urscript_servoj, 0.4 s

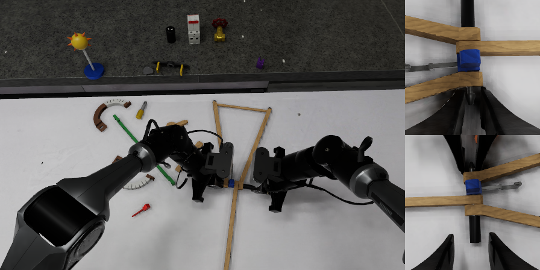R joints 9 101 -53 41 45 -96, 306 -170 50, 12 48 -87, 97 -24 0, 27. L joints -35 134 -97 -40 54 90, 328 -75 13, -14 -51 -85, -97 23 1, 14. Camera 91 -23 710, 48 -2 -88, -5 -100 0
servoj([0.1573, 1.7542, -0.9306, 0.7113, 0.7918, -1.6705]) # right
rq_move(186) # right
servoj([-0.6189, 2.3353, -1.6910, -0.7037, 0.9457, 1.5761]) # left
rq_move(219) # left

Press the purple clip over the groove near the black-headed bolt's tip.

servoj([0.1951, 1.6505, -0.9881, 0.3686, 0.8988, -1.1388]) # right
rq_move(183) # right
servoj([-0.5814, 2.2549, -1.6962, -0.6520, 1.0297, 1.5230]) # left
rq_move(220) # left
